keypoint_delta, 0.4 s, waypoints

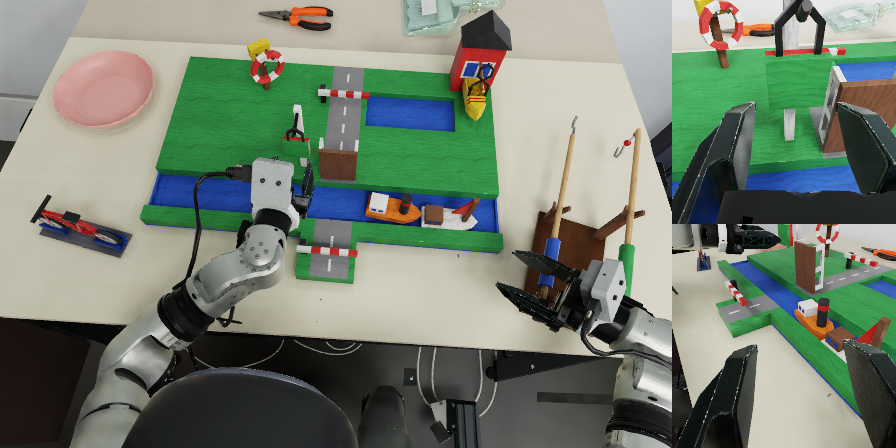R 230 528 176, -82 12 56, 57 1 82, 47. L -66 538 343, 18 19 97, 98 1 -18, 46. Camera 660, 0 91 42, 100 0 0

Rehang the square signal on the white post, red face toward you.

R500500500497500496502500504 L504506526505501500497501501
